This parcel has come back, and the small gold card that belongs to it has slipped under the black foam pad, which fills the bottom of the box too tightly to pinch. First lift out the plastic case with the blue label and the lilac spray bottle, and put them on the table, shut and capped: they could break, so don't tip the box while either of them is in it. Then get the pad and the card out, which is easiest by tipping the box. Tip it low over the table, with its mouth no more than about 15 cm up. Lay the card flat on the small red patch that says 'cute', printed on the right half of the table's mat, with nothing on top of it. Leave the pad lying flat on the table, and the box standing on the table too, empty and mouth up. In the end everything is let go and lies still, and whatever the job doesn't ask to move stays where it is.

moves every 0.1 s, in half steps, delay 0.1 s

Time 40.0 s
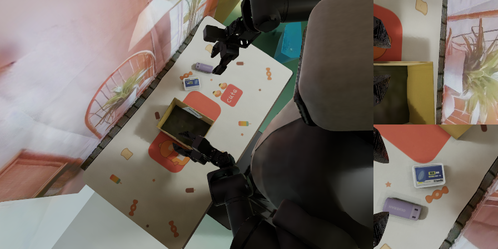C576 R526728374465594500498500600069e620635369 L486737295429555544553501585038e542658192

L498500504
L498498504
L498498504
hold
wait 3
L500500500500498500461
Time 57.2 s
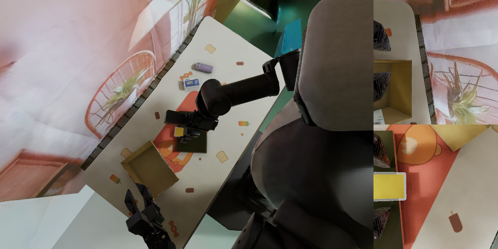C576 R491754305465594504513500599057e582660330 L448715247450554567579497561029e489608162

R499512506
R502506506
hold
hold
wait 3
R500500500500500500474
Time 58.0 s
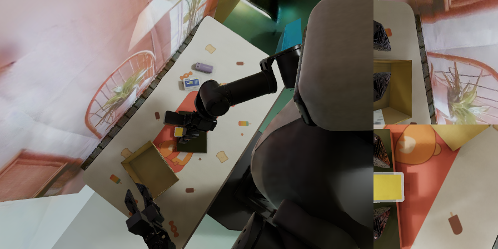C576 R490756305466594505513500599057e580659331 L448715247450554567579497561029e489608162

R500500500500500500474
R500500500500500500481
R500500500500500500489
R500500500500500500489
R500500500500500500489
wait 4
R512460508
R523420515500504500490
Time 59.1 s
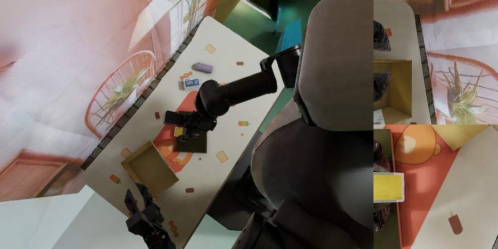C576 R490756305466594505513500599043e580659332 L448715247450554567579497561029e489608162

R531436532498510501490
R546472540498512501490
R559494547502512499490
R559498540500512500490
R557502541500512500490
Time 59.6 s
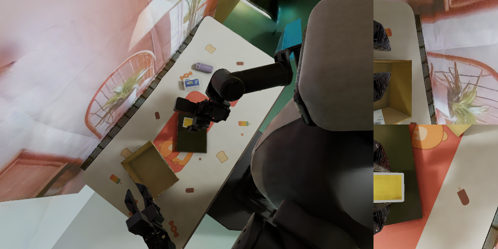C576 R502744314466594507521500598043e595660337 L448715247450554567579497561029e489608162

R560506544502512499490
R560504544500512500490
R560504544500512500490
R560504544500512500490
R560504542499512498490
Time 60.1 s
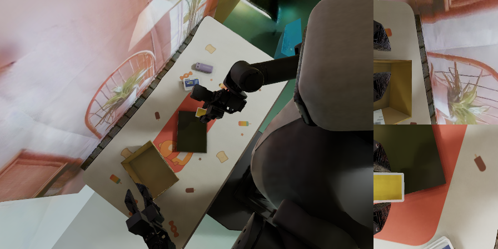C576 R516745325467594511531500595043e610657342 L448715247450554567579497561029e489608162

R561504543499512498490
R557504544500512500490
R560504544502512499490
R561504543502512499490
R561504543500510500490
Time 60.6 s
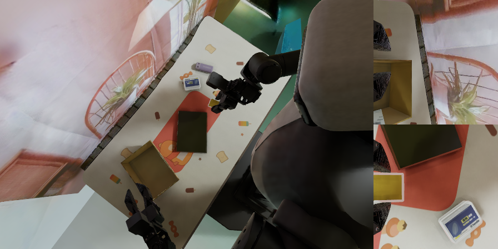C576 R529746336469594514540500592043e623652346 L448715247450554567579497561029e489608162

R561506543499510498490
R562506545500512497490e549474496
R558504543500512500490e549474494
R553518537500512500490
R543528534502508499490
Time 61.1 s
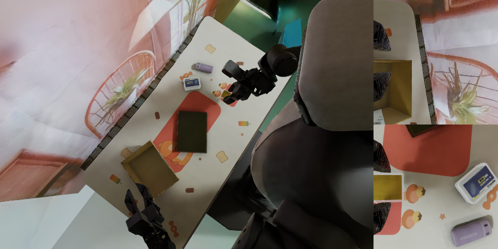C576 R545747347470594517550501587043e636644347 L448715247450554567579497561029e489608162

R536530525502506499490
R528520521
R516522510
R507524505
R503522500
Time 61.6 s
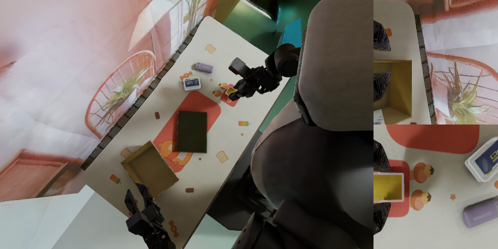C576 R551753352471594519553500585043e639642347 L448715247450554567579497561029e489608162

R500518497
R500516500
R500514500
R500514500
R498514501
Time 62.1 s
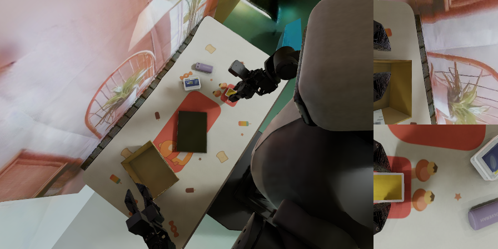C576 R552757352471594519553500585043e637644346 L448715247450554567579497561029e489608162

R500510500
hold
hold
hold
R499500498500502500516
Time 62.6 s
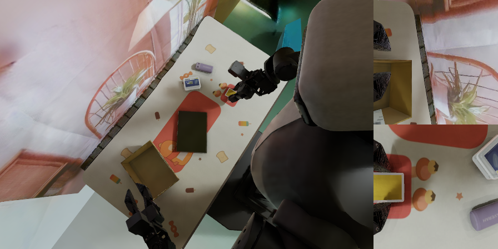C576 R552759353471594519553500585043e637644346 L448715247450554567579497561029e489608162

R499500498500502500516
R500500500500502500512
R500500500500500500505
hold
hold
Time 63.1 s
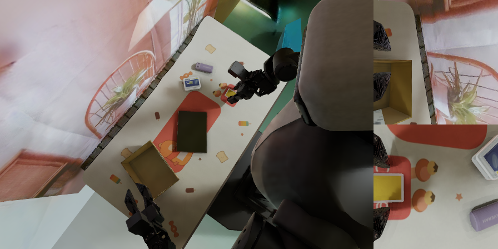C576 R552759352471594519554500584056e637644345 L448715247450554567579497561029e489608162

hold
R507464496
R514426491
R515410493
R517410489
R518412488
R517412489
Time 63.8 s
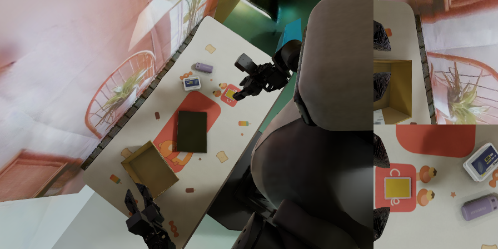C576 R555742350471594519554500584056e644636350 L448715247450554567579497561029e489608162

R509448495e521474504
R503484500e509496492
hold
hold
hold
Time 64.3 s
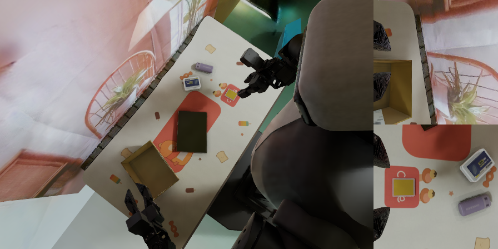C576 R557732349471594519554500584056e648630352 L448715247450554567579497561029e489608162

hold
hold
hold
hold
hold
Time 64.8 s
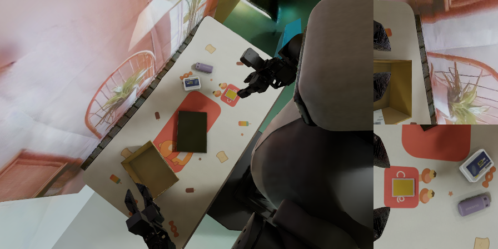C576 R557731349471594519554500584056e648630352 L448715247450554567579497561029e489608162

hold
hold
hold
hold
hold
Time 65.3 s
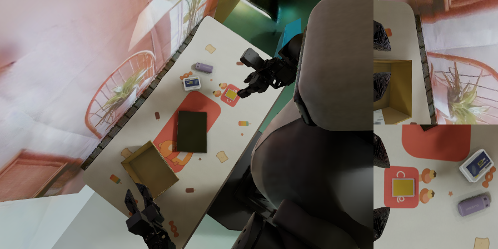C576 R557731349471594519554500584056e648630351 L448715247450554567579497561029e489608162

done
